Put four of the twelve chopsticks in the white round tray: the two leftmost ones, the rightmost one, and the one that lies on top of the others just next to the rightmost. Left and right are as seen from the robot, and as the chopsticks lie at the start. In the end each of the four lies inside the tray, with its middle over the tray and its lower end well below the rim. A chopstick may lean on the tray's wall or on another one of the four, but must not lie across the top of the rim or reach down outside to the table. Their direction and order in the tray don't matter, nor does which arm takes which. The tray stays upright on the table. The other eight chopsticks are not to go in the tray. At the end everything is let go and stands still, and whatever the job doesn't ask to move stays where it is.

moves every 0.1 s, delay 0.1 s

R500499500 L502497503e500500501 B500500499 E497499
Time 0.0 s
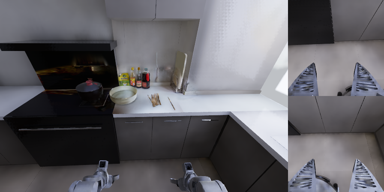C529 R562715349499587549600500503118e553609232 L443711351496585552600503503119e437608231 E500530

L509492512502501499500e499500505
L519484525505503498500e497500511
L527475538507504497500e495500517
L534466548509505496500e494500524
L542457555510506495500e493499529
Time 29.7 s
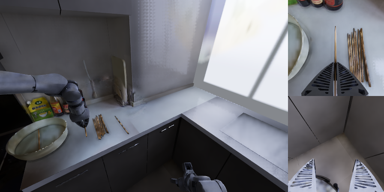C529 R564711352499587549600500503118e555605235 L398633397484595528586500551005e402508303 E500530

L452472482501497500496
L450479482501494500496
L448489480500493501496
L445494480500493501496e490497484
L446499480500493500496
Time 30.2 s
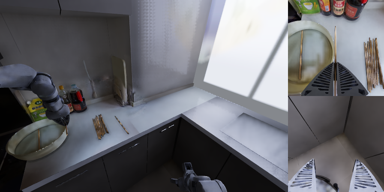C529 R564711352499587549600500503118e555605235 L374626386481595526581500558005e393504291 E500530

L449495484501493500496
L449501481500496501496
L449504480
L458505482
L466507484
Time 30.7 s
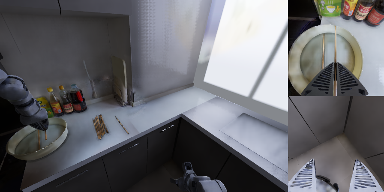C529 R564711352499587549600500503118e555605235 L350626378480594526578499563005e391505288 E500530

L477506489
L485504491
L493502495
L496501497
L498501498
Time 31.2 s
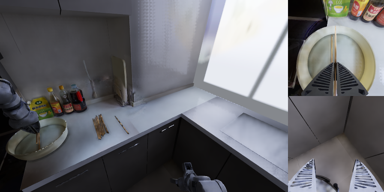C529 R564711352499587549600500503118e555605235 L344627375480594526578499563005e390507288 E500530

L498501498
L498501498
L498501498
hold
hold
hold
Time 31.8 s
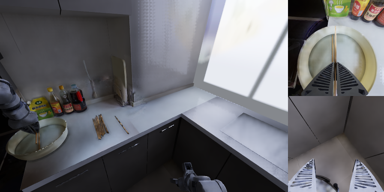C529 R564711352499587549600500503118e555605235 L343627375479594526578500563005e390507288 E500530

hold
L500504500
L500508500
L499517500
L498524500
L498526499
L498524499
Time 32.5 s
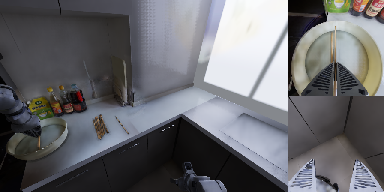C529 R564711352499587549600500503118e555605235 L344636374480594526578500563005e391510290 E500530

L498519500
L499515500
L499511501501500500516
L500508501501500500516
L499504501500499500513
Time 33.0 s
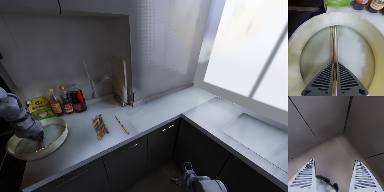C529 R564711352499587549600500503118e555605235 L343644374480594526578500562018e392514293 E500530

Le503499504
hold
L501497504
L500497504
L500498503
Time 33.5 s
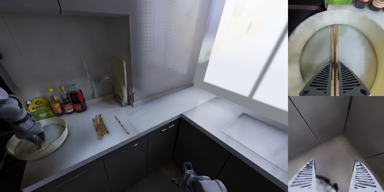C529 R564711352499587549600500503118e555605235 L343645373479595525578500563019e393514294 E500530

L500498503
L501499502
hold
hold
hold
